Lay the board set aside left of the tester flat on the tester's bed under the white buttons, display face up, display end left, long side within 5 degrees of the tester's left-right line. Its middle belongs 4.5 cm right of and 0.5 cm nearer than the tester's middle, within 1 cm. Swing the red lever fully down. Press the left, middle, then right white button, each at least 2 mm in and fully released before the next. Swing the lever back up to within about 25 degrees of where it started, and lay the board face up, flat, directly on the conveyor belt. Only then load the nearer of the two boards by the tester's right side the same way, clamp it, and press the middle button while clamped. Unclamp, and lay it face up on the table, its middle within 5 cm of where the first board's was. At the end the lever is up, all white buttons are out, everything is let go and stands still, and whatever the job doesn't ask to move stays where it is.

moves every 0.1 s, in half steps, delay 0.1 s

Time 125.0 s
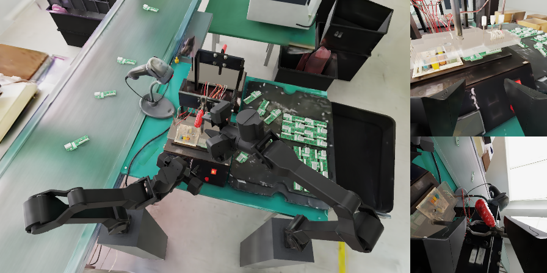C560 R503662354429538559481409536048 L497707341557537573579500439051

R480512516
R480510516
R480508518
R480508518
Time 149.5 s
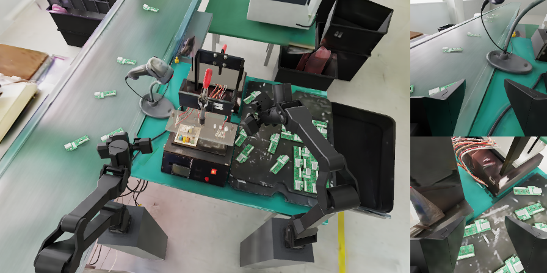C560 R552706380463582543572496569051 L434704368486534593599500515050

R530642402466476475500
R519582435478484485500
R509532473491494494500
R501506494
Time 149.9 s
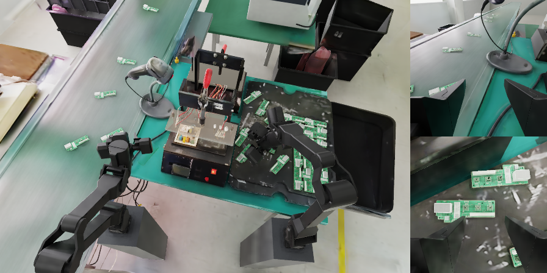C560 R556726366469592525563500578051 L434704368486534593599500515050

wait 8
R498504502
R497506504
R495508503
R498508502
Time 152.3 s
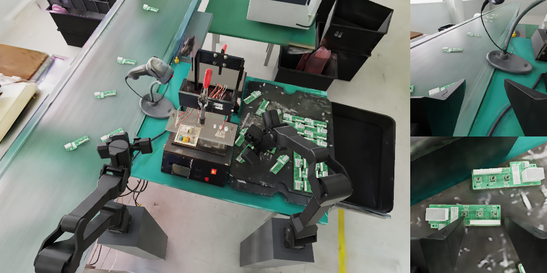C560 R554731368468592525563501578051 L434704368486534593599500515050

R502506500
R502508500
R500508500
R500508500
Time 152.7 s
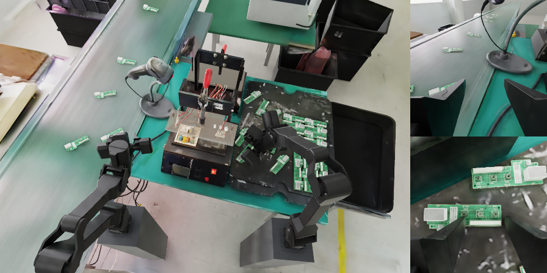C560 R554732368468591525563501578051 L434704368486534593599500515050

R500500500
R500500500
hold
hold
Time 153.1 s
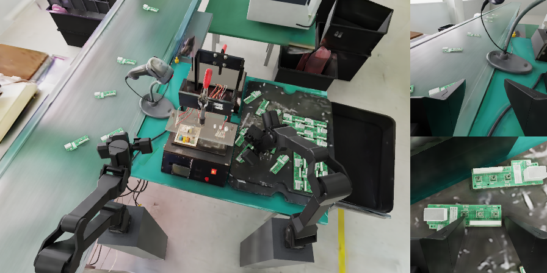C560 R553732368468591525563501578051 L434704368486534593599500515050

hold
R500500500
R500502500500500500494
R500502500500500500494
R500502498500500500488
R502502500500500500488
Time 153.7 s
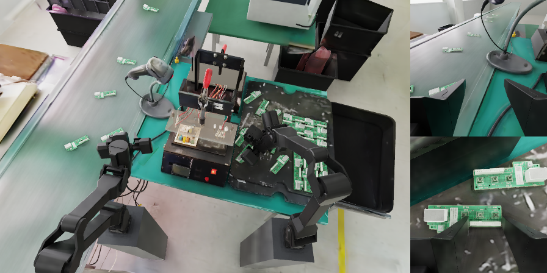C560 R553732368467591525562501578041 L434704368486534593599500515050

R502500498498500500488
R502502500500500498492
R502502500500502500493
R502502498500500500494
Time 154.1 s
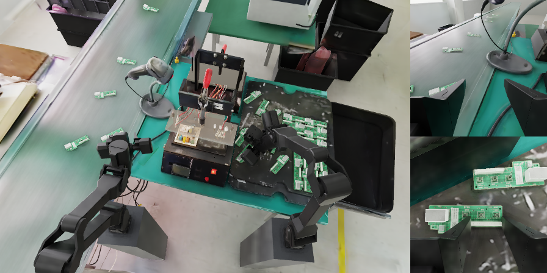C560 R553732368467591525563501578036 L434704368486534593599500515050

R500500500500500500494
R500500500500500500504
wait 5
R505488497
R507474493
R510456471496512497500
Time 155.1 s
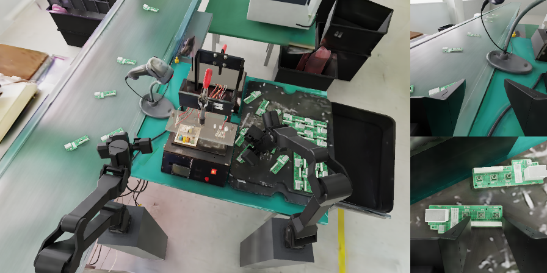C560 R555731367469592525564501577036 L434704368486534593599500515050

R508444449495526497500
R507440436492532498500
R509442435490534498500
R509442436490532498500
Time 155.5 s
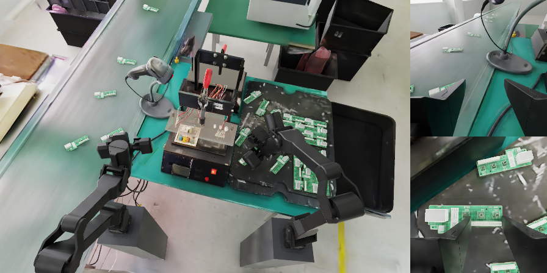C560 R556721357475593526576502565036 L434704368486534593599500515050

R509442436493532496500
R509442436493532496500
R509442436493532496500
R509442435493532496500
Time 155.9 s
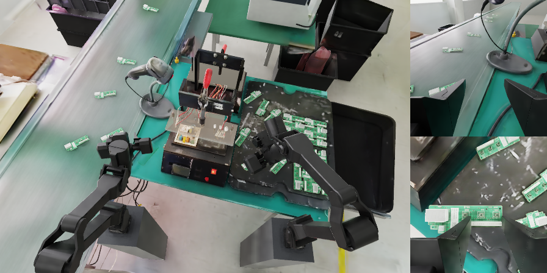C560 R559710345484596524588502547036 L434704368486534593599500515050

R511440437493534496500
R506464460494520499500
R500486488
hold
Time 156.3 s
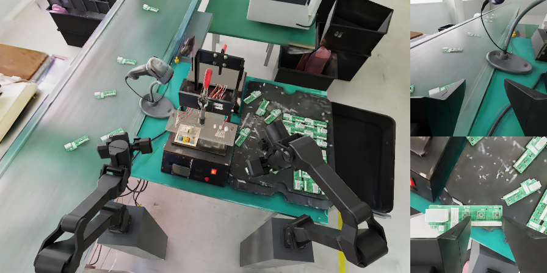C560 R561701335492597522595501530036 L434704368486534593599500515050

hold
hold
hold
hold
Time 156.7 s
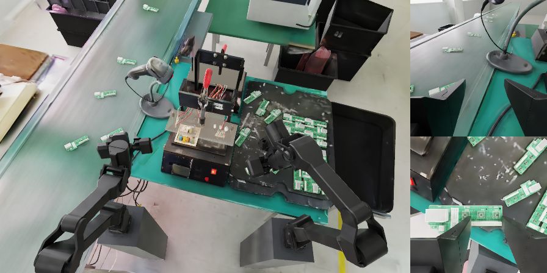C560 R561701335491597522595502531036 L434704368486534593599500515050

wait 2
R496500501
R491502504500504498500
R483498513500510498500
R472498519500516498500
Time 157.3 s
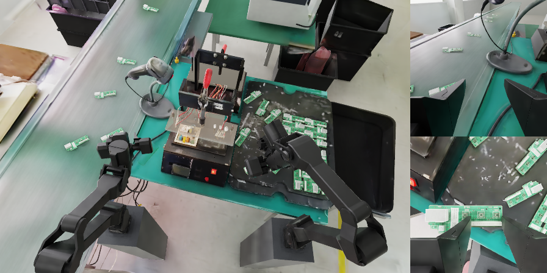C560 R559701336491597522596502529036 L434704368486534593599500515050

R461500523501520496500
R450502525501524496500
R440502523503526496500
R432504523507528497500
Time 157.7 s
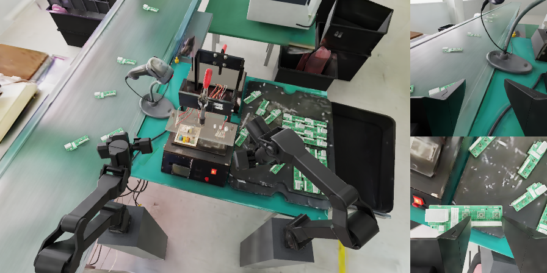C560 R551701341498597524599499515036 L434704368486534593599500515050

R424506521509528498500
R419512516509528498500
R416514510511528498500
R416514503514526501500
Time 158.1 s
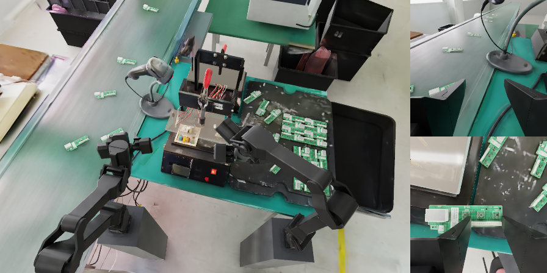C560 R533703345506595530600496493036 L434704368486534593599500515050

R418516500514524503500
R424518495514522503500
R432516492513518505500
R445514491511514504500
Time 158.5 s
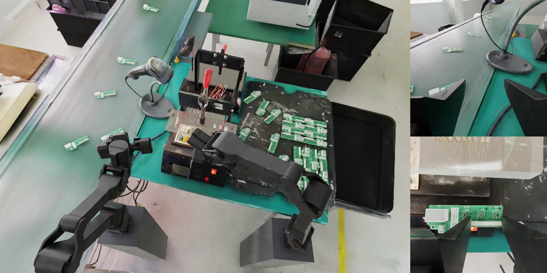C560 R518707344510592538597499477036 L434704368486534593599500515050

R459510492507510504500
R475506495504508501500
R490502498
hold
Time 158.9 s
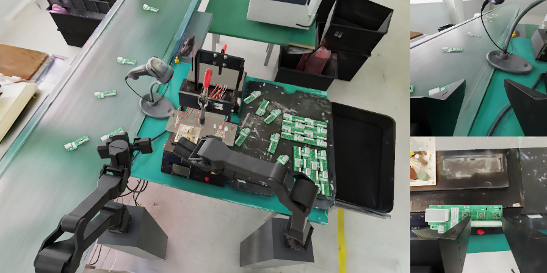C560 R512709343511591541596501472036 L434704368486534593599500515050

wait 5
R501502504
R501504506
R499506506
R499508506
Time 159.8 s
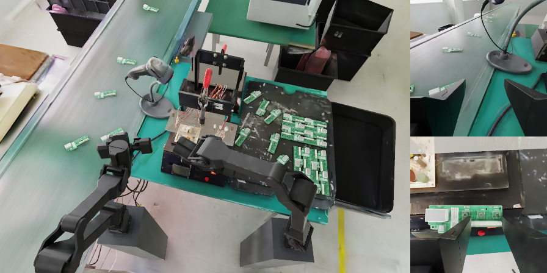C560 R512709344511591541596501472036 L434704368486534593599500515050

R499508506
R501506506
R501508506
R499508506
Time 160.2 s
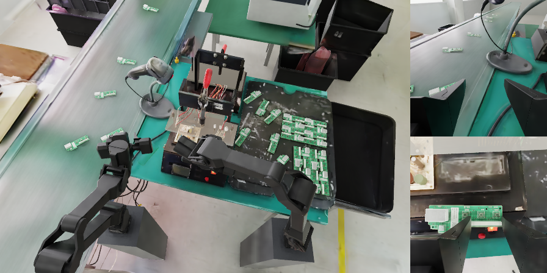C560 R513710345511591541596501472036 L434704368486534593599500515050

R499506506
R499506506
R501508506
R499506506
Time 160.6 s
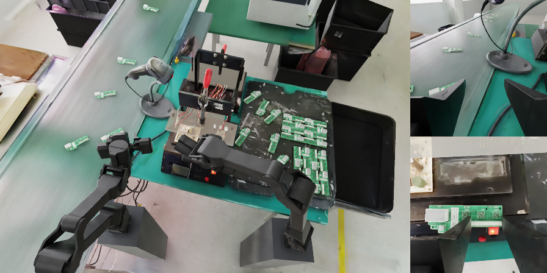C560 R513712346511591541596501472036 L434704368486534593599500515050

R499508506
R499508506
R499508506502498500500
R499506506
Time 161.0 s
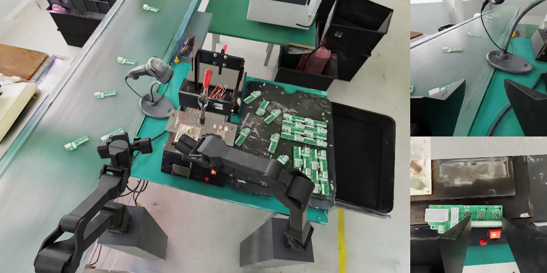C560 R513713348511591541596501472036 L434704368486534593599500515050

R499506506
R499504506
R500506502
R500506500
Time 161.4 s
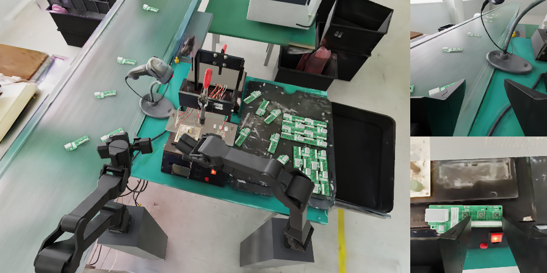C560 R513714349511590541596501473036 L434704368486534593599500515050

R498506500
R498506500
R498506500
R498506500
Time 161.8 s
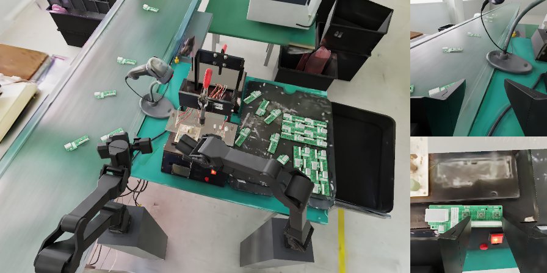C560 R513715349511590541596501473036 L434704368486534593599500515050

R500506500
R500500500
R500500500
hold
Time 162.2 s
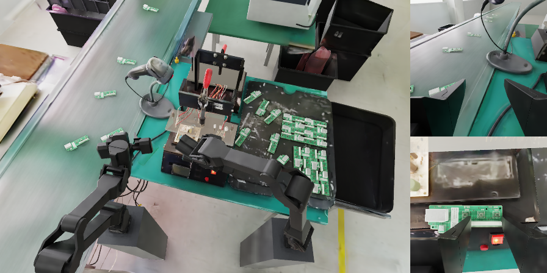C560 R513715349511590542596501473036 L434704368486534593599500515050

hold
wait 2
R500500498
R498498500
R500498500500500500517
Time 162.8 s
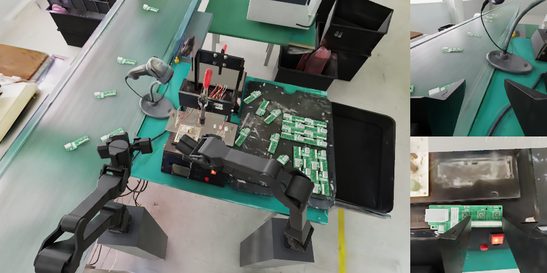C560 R513715349511590542596501473036 L434704368486534593599500515050

R500498500500500500517
R500498500500500500511
hold
hold
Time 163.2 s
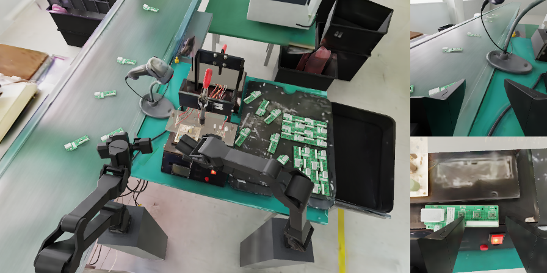C560 R513715349511590542596501473051 L434704368486534593599500515050

hold
R497482485
R492466468
R512438470502494509500
